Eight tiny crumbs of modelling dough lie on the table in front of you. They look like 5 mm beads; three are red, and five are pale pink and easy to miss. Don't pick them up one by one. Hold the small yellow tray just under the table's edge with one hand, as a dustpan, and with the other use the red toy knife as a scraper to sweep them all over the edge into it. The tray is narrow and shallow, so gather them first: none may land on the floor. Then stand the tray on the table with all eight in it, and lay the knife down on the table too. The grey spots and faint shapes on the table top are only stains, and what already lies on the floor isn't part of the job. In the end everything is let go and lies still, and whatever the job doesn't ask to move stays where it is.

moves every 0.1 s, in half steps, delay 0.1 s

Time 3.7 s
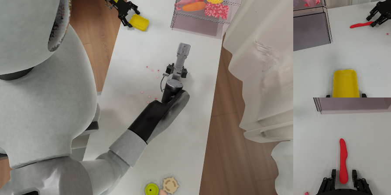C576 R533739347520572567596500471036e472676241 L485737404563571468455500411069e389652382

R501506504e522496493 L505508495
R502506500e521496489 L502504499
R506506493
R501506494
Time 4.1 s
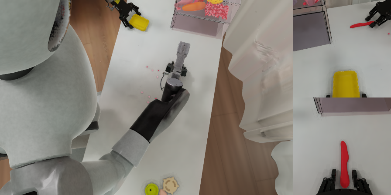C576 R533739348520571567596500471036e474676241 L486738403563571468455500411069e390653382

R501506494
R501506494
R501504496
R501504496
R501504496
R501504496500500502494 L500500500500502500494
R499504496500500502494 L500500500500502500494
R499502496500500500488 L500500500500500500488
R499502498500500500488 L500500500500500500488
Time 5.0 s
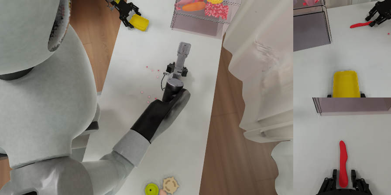C576 R534739348520571567596500472031e475676241 L486738403563571468455500411065e390653382

R496482499500500500488 L494484500500500500488
R496462499500500500488 L489470501500500500488
R466460479502500500490e487506453 L472466489500498500494
R436472457502500499491e464510429 L455470474500496500494
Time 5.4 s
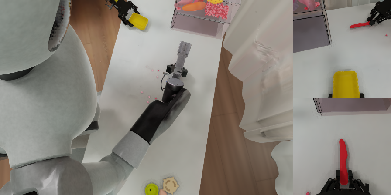C576 R532736346520572566596500471018e473676237 L484735403563571468455500411059e387651381

R411492435500498500494 L439488456500494502494
R400494430502500500494 L435502447500492502504
R395496426502500500504 L432508442498492500500
R391496425 L432506442498492500500
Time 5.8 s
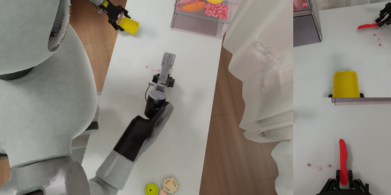C576 R516734333521572566595499470017e462677222 L473732394565571471459500409059e376645373

R395496426 L432506444500492502500
R395496426500500502500 L434504442500492500500
R398496429e417458428 L436504443500492500500
R401494432e420450431 L434506442500492502500
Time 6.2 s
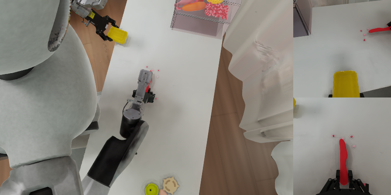C576 R496734317521573565595499470017e447672205 L460733383566570474464500407059e367639361

R426506449 L434506440500492502500
R451520467 L433506440498492500500
R481524487 L438506443498492500500
R495526497 L439506446500492502500
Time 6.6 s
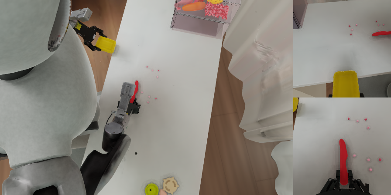C576 R484736308521573566596500470017e437665196 L449734372568570478468501405059e362633350

R503514505 L455504458
R503508505 L468502469
R502506500 L485502486
R500506500 L493502494e501500486
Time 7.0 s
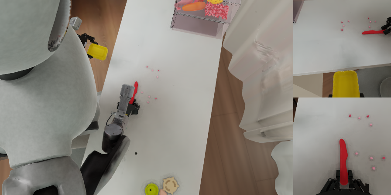C576 R483739308521572566596500470018e437665196 L440735364568571480471500404059e359627343

R500506498 Le501502488
R500506498
R500506498
R500506498
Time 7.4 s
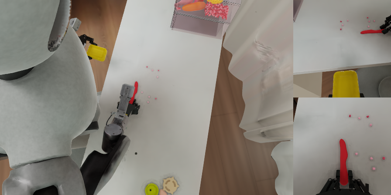C576 R483739308521572566596500470018e437665196 L439735363568571480471500404059e360628341

R500506498
R500506498
R500506498
R499506498
R499500496 L500520500
R500496494498502501500 L500542500
R511496488496496501500 L500556498
R522498487498490501500 L502558499
R541498485498484500500 L516544496
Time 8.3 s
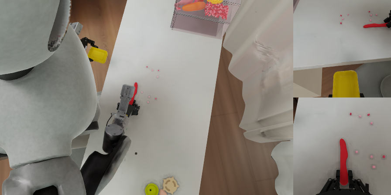C576 R483739307518573566596501473018e439665196 L438744363568571480471500404059e362633342

R551498486499482498500 L529528491
R559498488499480496500 L536512486
R558498490499480496500 L539504485
R562498491499480496500 L541498485
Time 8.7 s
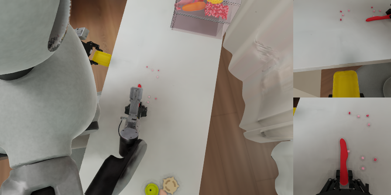C576 R489739305509574567599502485017e448666194 L442749362567571480471500404059e364639343

R561498495500480498500 L541498485
R561496497500480498500 L539500485
R558496498499478496500 L539498485e504508509
R557496502499478496500 L525498490e501502513
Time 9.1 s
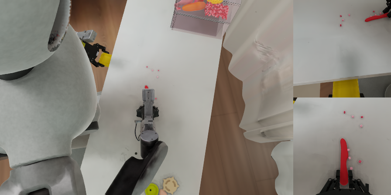C576 R500739303497574567600501502017e462666194 L451749359568571480471500404059e366642342

R559496504499480496500 L509498496
R558496508500480498500
R555496510500478498500
R557496512501478496500
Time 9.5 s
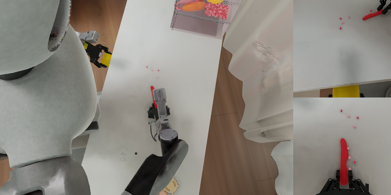C576 R510739303487574566598501518017e474666198 L453749359568571480471500404059e366642343

R556494514501480496500e549504541
R551494517500480498500e549502545
R549494518500482498500
R539494516500486498500
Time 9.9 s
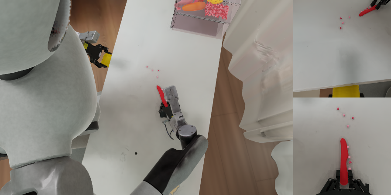C576 R519739305478575563594501533017e484666206 L453749359568571480471500404059e366642343

R529494516500488498500
R513494514500492498500
R506494510
R498494508
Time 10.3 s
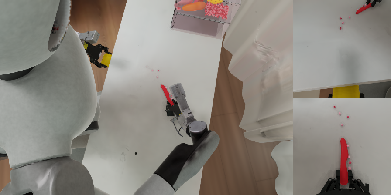C576 R524739306474575560592501538018e489666211 L453749359568571480471500404059e366642343

R498494508
R498494508
R498494508
R499496506
R499496504
hold
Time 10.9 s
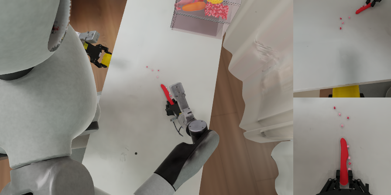C576 R524739307474575561592500539018e489666211 L453749359568571480471500404059e366642343

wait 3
R496486499
R495474497
R497482495500514500500
R500496494500528500500
R492504492500544502500
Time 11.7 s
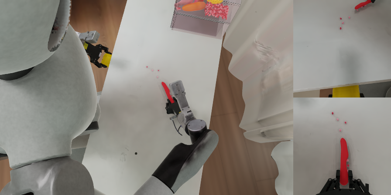C576 R524735307479575563594499533018e487666208 L453749359568571480471500404059e366642343

R492504490499558504500
R484504490499564504500
R484504490499564504500
R479502493499564504500
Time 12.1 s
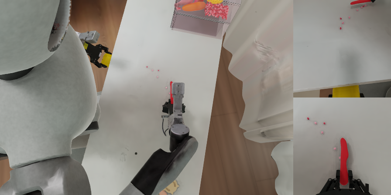C576 R525734306507576565600499491018e471669204 L453749359568571480471500404059e366642343

R481502493499566504500
R480502497501566504500
R481502495501566504500
R481502495502566507500
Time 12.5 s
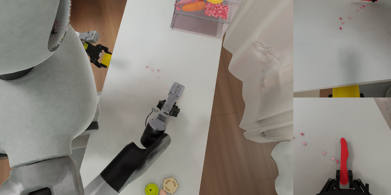C576 R525734304537576554584498446017e447674212 L453749359568571480471500404059e366642343

R481502495502568507500
R482504498501564504500
R482504500501560504500
R482508498500546506500e459480564
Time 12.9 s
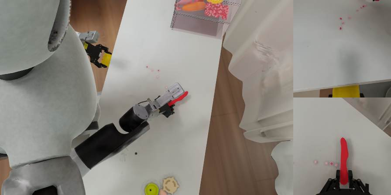C576 R524733303556576535554498416017e427672230 L453749359568571480471500404059e366642343

R485508500503522505500e496498509 Le499500496
R494504500e510506484 Le499500496
R499502496498510500500
R499512498498510501500
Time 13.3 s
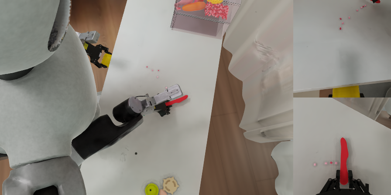C576 R522733303560577523534500406017e423670236 L453749358568571480471500404059e366642343

R495524503e518510486
R497530497e528514470
R503526495
R496516509498492500500
